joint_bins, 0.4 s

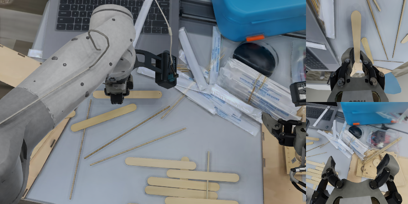R joints -99 -79 94 -128 -77 -5 66, 454 -235 144, 81 13 -58, 16 -99 0, 126. L joints 20 -85 1 -38 34 -53 -58, 528 107 30, 0 -1 -100, -100 -1 0, 16. Camera 116 29 1023, 37 1 -93, 2 -100 0

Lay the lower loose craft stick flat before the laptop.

128 128 128 128 128 128 128 255 129 120 143 142 129 129 146 22
